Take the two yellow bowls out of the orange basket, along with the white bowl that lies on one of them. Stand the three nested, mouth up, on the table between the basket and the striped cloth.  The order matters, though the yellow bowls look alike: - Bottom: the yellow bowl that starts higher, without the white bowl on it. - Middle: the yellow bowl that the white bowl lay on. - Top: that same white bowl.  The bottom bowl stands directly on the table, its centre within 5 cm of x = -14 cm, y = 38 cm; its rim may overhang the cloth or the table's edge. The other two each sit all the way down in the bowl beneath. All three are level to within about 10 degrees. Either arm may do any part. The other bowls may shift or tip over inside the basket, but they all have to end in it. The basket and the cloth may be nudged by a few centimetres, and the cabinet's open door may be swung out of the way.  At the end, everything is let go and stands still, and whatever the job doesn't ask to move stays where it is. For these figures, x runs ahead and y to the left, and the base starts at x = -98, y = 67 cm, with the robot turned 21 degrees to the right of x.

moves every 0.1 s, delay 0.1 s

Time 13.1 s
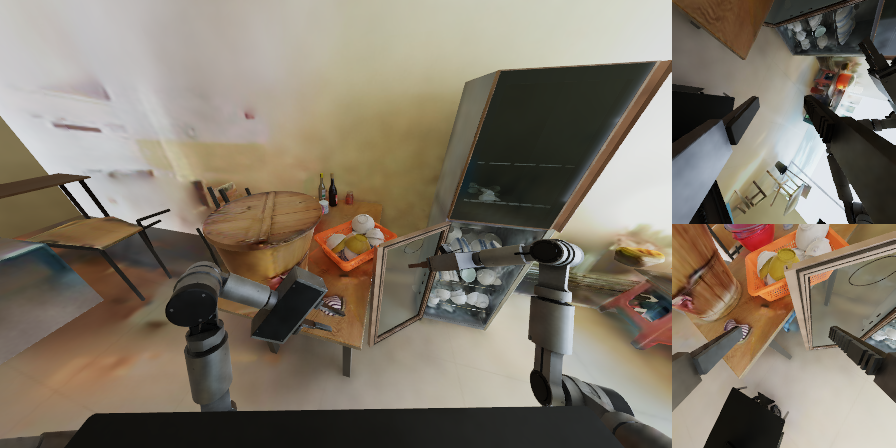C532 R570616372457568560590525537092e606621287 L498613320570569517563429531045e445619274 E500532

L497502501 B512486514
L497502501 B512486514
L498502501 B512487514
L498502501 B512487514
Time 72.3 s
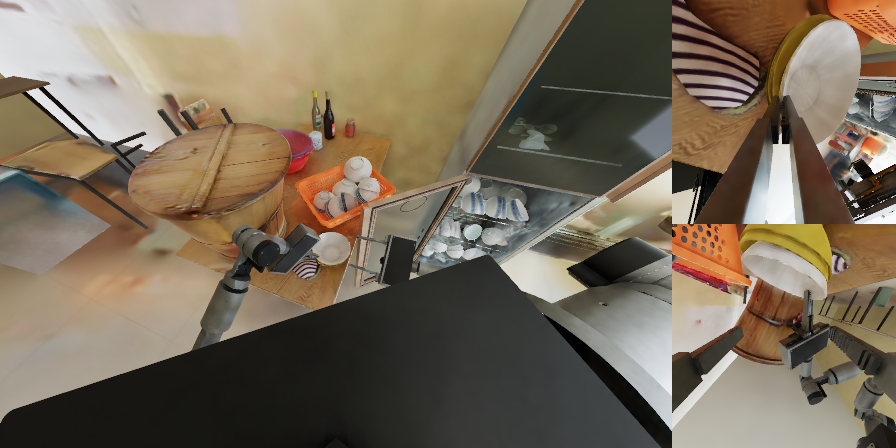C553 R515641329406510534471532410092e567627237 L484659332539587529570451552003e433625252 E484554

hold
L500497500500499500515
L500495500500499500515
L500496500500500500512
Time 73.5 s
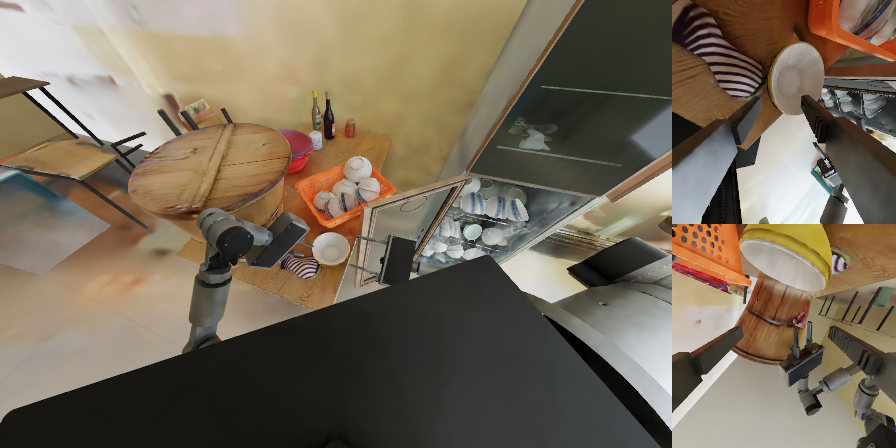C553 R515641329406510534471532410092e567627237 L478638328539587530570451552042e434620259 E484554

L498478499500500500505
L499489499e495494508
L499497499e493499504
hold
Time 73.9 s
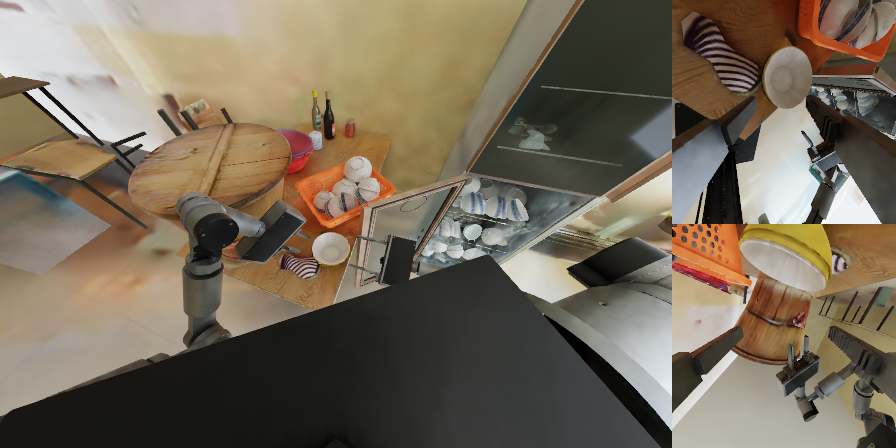C553 R515641329406510534471532410092e567627237 L477630327539587530570451552050e435616264 E484554

hold
hold
hold
hold
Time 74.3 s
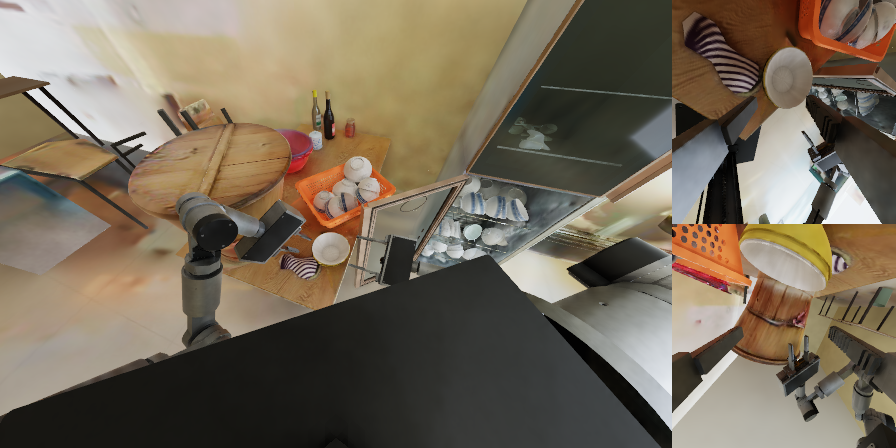C553 R515641329406510534471532410092e567627237 L477630327539587530570451552050e435616264 E484554

hold
hold
hold
hold
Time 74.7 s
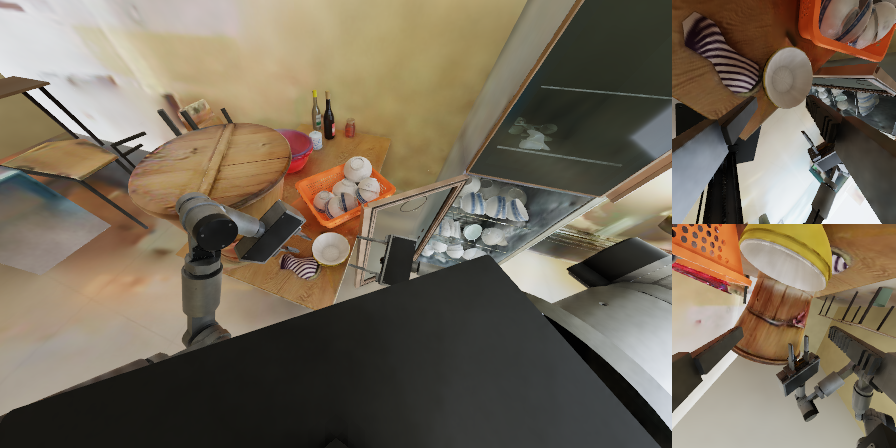C553 R515641329406510534471532410092e567627237 L477630327539587530570451552050e434616264 E484554

hold
hold
hold
hold
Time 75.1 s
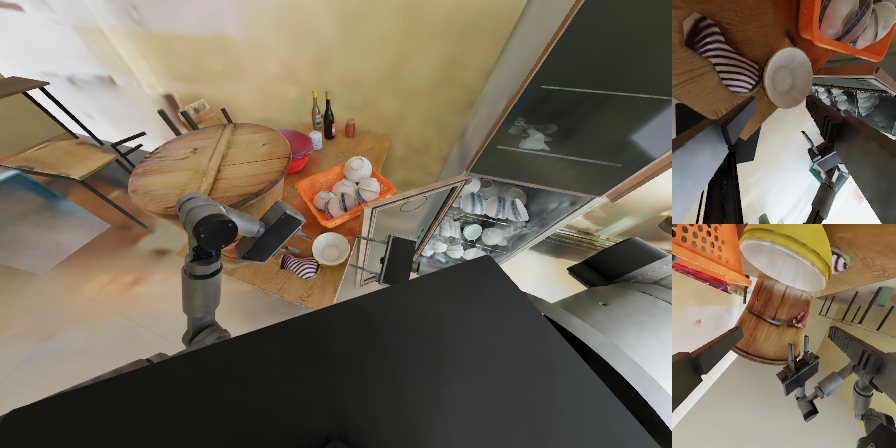C553 R515641329406510534471532410092e567627237 L477630327539587530570451552050e434616264 E484554

done
